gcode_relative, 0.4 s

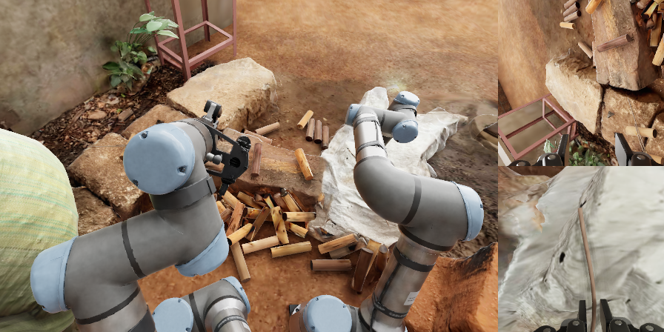R 587 -488 140, -13 19 -97, 22 -95 -22, 16. L 316 91 628, 73 -10 -68, -59 40 -70, 46. Camera -103 31 1100, 57 -4 -82, -3 -100 3

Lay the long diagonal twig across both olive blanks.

T1 G91 G1 X-0.2 Y0.0 Z-3.5 A0.0 B0.0 C0.0 S15.8
T2 G91 G1 X0.0 Y0.0 Z0.0 A0.0 B0.0 C0.0 S46.8
